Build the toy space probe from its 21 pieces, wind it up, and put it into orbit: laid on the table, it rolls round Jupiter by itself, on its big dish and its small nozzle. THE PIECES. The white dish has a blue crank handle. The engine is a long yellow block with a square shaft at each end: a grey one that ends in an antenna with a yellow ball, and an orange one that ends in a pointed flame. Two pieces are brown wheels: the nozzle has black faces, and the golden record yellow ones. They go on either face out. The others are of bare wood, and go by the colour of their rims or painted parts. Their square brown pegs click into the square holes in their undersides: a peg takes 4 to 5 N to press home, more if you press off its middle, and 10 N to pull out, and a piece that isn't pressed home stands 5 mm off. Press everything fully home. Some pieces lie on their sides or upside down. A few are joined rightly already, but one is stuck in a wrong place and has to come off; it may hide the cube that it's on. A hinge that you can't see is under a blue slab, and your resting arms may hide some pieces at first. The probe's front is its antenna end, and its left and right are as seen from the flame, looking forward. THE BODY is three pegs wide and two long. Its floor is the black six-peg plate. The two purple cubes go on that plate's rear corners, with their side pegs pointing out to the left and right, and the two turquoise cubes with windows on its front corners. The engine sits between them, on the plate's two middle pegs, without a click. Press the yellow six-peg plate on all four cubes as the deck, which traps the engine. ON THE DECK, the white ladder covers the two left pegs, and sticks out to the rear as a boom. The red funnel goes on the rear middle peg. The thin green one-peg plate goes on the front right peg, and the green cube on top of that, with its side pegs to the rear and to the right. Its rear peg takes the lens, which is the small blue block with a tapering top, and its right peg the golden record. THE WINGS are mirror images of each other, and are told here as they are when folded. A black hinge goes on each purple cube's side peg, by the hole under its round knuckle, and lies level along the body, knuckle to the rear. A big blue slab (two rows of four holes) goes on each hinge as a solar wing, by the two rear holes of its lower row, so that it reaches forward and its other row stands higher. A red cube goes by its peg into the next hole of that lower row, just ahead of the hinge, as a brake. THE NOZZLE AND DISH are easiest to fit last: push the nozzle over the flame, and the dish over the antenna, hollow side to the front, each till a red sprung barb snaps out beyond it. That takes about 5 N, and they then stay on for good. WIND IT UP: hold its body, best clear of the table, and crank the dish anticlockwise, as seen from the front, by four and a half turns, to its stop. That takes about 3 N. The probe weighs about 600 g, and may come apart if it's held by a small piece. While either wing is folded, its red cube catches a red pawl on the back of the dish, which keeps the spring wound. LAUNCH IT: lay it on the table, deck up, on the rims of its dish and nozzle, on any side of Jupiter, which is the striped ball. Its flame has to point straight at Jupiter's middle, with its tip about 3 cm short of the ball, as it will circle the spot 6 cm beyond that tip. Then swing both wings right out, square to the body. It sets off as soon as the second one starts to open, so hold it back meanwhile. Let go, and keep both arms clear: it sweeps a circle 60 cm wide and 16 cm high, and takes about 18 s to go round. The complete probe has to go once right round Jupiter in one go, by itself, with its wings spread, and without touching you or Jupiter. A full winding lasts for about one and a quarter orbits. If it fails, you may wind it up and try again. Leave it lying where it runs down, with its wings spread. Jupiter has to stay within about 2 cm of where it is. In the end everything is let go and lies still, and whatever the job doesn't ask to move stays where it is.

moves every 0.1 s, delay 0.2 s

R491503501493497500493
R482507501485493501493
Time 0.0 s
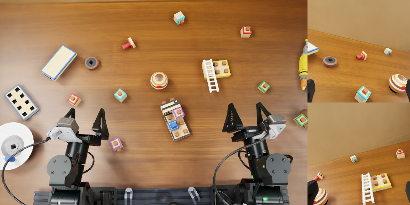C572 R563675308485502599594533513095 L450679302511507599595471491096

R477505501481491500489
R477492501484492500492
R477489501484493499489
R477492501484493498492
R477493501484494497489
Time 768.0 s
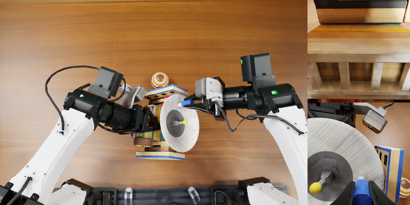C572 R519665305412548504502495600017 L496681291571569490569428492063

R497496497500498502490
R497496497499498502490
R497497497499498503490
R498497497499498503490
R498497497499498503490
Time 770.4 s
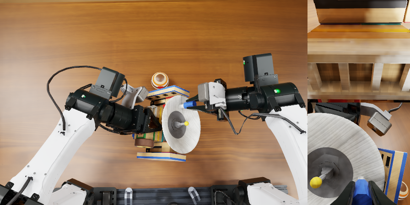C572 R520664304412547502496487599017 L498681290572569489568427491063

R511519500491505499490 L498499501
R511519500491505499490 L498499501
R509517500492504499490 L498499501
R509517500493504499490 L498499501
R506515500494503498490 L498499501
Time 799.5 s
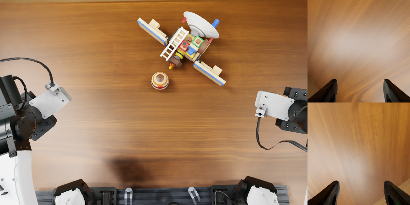C572 R585666306511587548516451586050 L423665298483587546561546435050

L500498501
L500498501
L500498501
L500498501
L500498501
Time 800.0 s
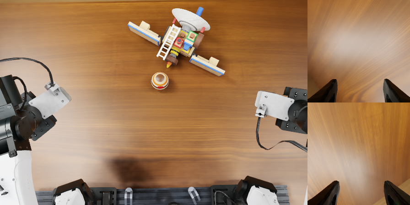C572 R585666306511587548516451586050 L423665298483587546561546435050

L500498501
L500498501
L500498501
L500498501
L500498501
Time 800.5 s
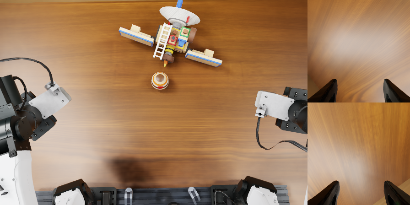C572 R585666306511587548516451586050 L423665298483587546561546435050

hold
hold
hold
hold
hold
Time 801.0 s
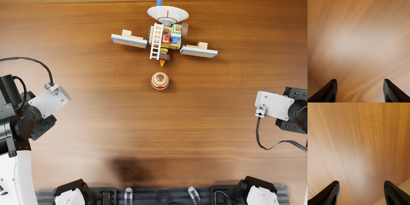C572 R585666306511587548516451586050 L423665298483587547561547436050

hold
hold
hold
hold
hold
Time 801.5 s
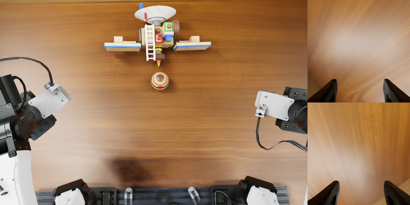C572 R585666306511587548516451586050 L423665298483587547561547436050

hold
hold
hold
hold
hold
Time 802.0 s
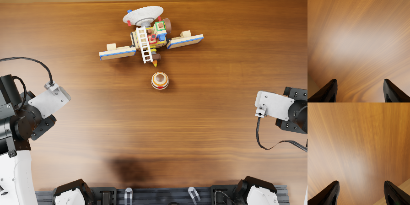C572 R585666306511587548516451586050 L423665298483587547561547436050

hold
hold
hold
hold
hold
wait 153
done
